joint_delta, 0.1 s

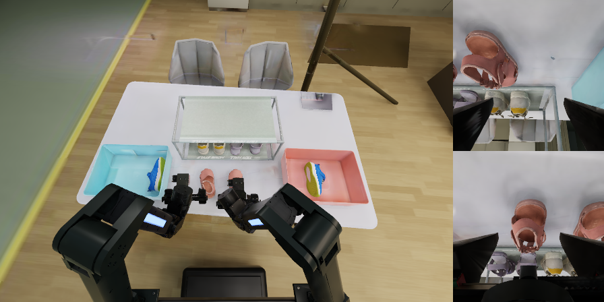R joints 42 127 48 17 25 35, 322 -52 80, 53 -2 -85, 3 100 -1, 83. L joints -21 118 32 39 -13 -16, 348 150 116, 63 -3 -77, 3 100 -1, 83. Camera 151 -1 859, 45 -1 -89, -2 -100 0

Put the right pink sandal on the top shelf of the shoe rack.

R500500500502502501501 L500500500500500500501
